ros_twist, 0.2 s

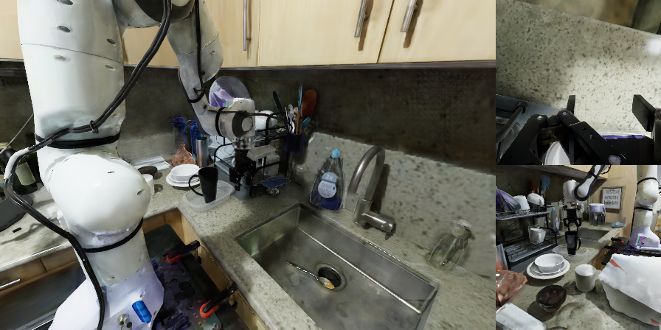R 466 126 284, -5 -6 -100, -99 -13 6, 62. Camera -14 -397 702, 63 66 -41, 73 -69 2

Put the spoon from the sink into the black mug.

twist: {linear: {x: 0.024, y: -0.118, z: -0.081}, angular: {x: -0.02, y: -0.04, z: 0.00}}
gripper: {position: 0.062}
